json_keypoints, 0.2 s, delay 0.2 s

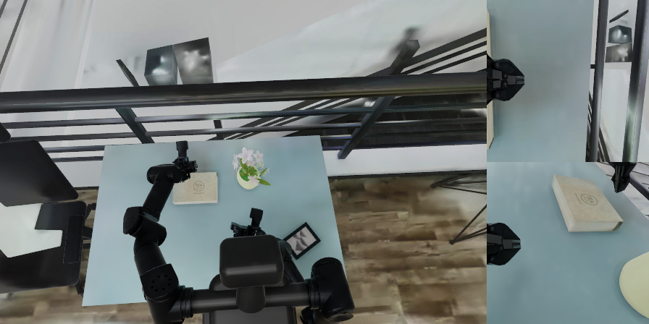R 278 53 71, 48 50 -72, -8 -80 -60, 0. L 602 241 79, 47 -12 -87, -4 -99 11, 0. Camera 56 7 1416, 37 -2 -93, -7 -100 -1
{"right": {"points": [220.8, -6.4, 157.7, 279.0, 61.1, 76.7, 277.5, 45.1, 64.7]}, "left": {"points": [545.5, 254.7, 183.5, 601.5, 230.8, 79.7, 602.2, 250.6, 77.4]}}

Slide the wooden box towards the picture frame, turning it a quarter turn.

{"right": {"points": [212.3, 41.0, 151.4, 266.3, 113.3, 71.7, 264.0, 98.1, 58.8]}, "left": {"points": [548.3, 252.4, 156.4, 603.6, 229.6, 51.9, 604.9, 249.5, 50.1]}}
